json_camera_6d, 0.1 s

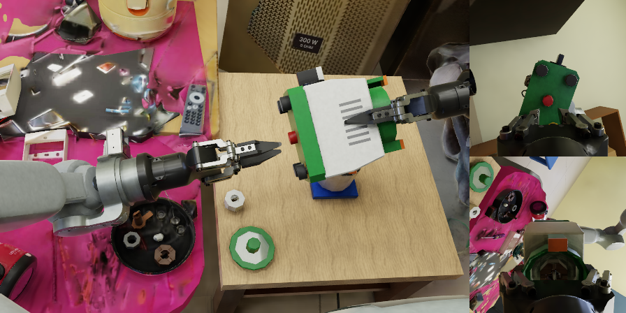R 157 -48 734, -98 21 2, -2 2 -100, 80. L 54 -10 732, 98 -21 -2, -9 -32 -94, 29. Camera 869, 14 -51 -85
{"right": {"position": [0.157, -0.048, 0.734], "rotation": [0.211, 0.977, 0.018, -0.017, 0.022, -1.000], "gripper": 0.080}, "left": {"position": [0.054, -0.010, 0.732], "rotation": [-0.194, -0.925, 0.327, -0.090, -0.316, -0.945], "gripper": 0.029}}

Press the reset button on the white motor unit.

{"right": {"position": [0.157, -0.048, 0.734], "rotation": [0.212, 0.977, 0.018, -0.016, 0.022, -1.000], "gripper": 0.040}, "left": {"position": [0.051, -0.016, 0.736], "rotation": [-0.196, -0.925, 0.325, -0.089, -0.314, -0.945], "gripper": 0.030}}
